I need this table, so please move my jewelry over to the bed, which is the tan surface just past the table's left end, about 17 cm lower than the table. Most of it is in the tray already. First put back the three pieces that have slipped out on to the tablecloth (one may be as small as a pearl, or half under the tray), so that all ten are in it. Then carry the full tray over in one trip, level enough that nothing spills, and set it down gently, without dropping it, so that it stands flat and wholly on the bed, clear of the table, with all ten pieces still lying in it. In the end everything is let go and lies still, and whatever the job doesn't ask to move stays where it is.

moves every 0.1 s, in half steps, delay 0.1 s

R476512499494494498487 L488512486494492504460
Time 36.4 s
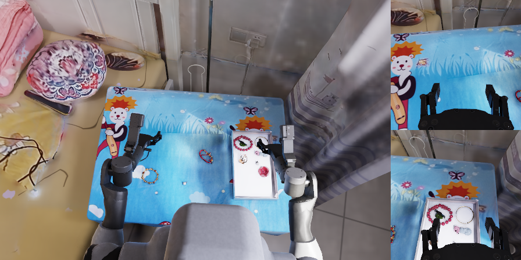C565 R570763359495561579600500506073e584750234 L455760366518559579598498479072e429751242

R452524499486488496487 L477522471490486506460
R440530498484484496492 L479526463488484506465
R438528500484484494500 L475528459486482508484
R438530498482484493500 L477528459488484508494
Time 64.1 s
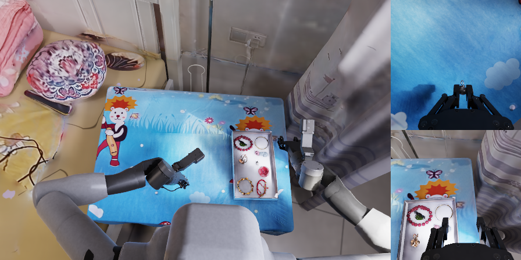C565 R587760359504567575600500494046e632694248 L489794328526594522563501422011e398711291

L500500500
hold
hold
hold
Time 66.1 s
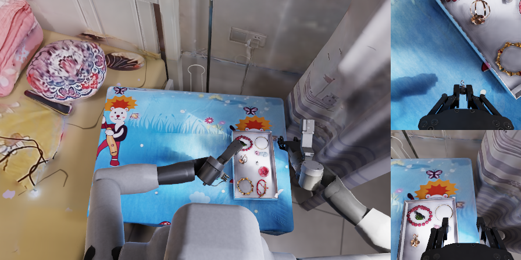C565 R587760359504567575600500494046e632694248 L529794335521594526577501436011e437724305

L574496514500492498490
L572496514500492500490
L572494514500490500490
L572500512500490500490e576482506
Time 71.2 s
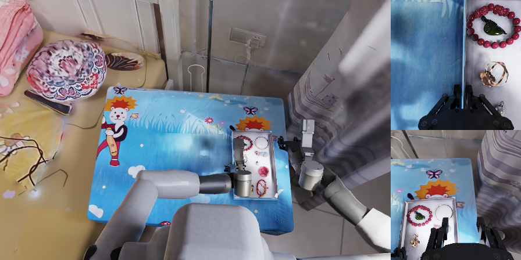C565 R587760359504567575600500494046e632694248 L540809349501584554600500498003e465726303

hold
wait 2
L500482498
L500462498
L504442504
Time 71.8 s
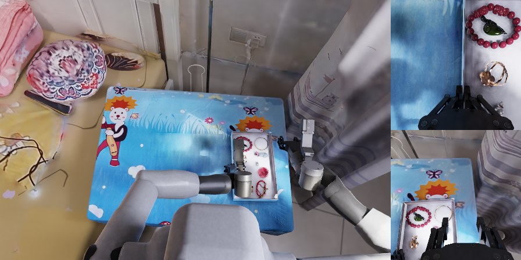C565 R587760359504567575600500494046e632694248 L540804347500585553600501498003e464724304

L504434506
L504458506
L504484506e498486512
L498496504e498490508
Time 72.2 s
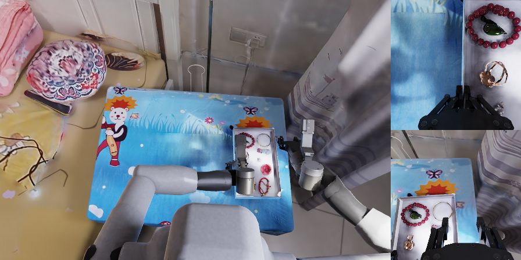C565 R587760359504567575600500494046e632694248 L540798347500585552600501498003e462722306

L500494508
L502496504
L502496504
L500496504
L500496504
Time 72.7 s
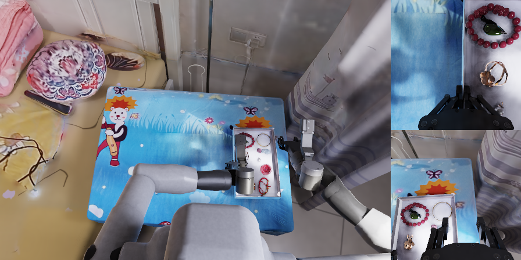C565 R587760359504567575600500494046e632694248 L540798348500585553600501498003e462721307

hold
hold
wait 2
L482500503500496498497
L464500505500494498497
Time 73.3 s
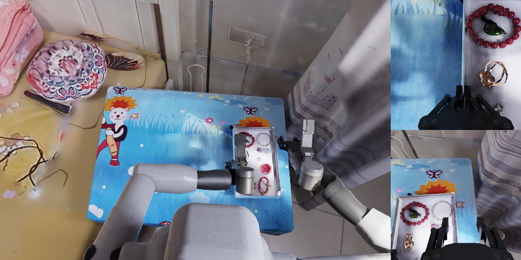C565 R587760359504567575600500494046e632694248 L539797348501585553600499499003e460721307

L442502510500492502497
L434500512500490502497
L430500514500488500497
L430500514500488500497e450482514
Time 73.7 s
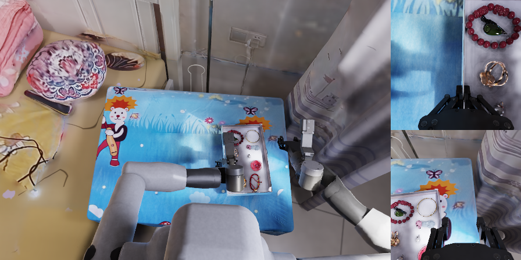C565 R587760359504567575600500494046e632694248 L526798351497585553600500506003e451720309

L430498514500488500497e450476514
L429496516502490500497
L428500514500490500497
L428502512500490502497
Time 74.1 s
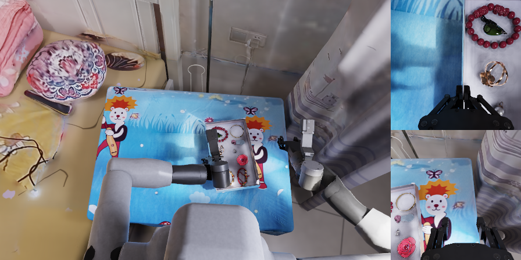C565 R587760359504567575600500494046e632694248 L510798354492585552599500516003e440717310

L430500512500488500497e454476507
L430500512500488500497e456470507
L425496516502490502497
L426500512500488502497
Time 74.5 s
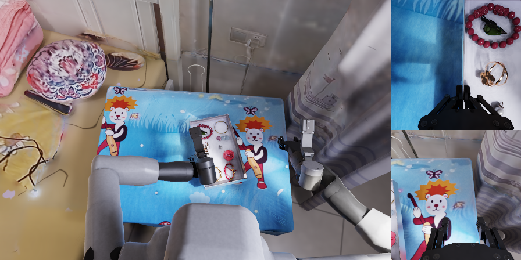C565 R587760359504567575600500494046e632694248 L497797356488585552597499523003e431714310

L428502508500488500497
L430500508500488500497
L428498506500488500497e458470497
L428498506500488500497e460466497
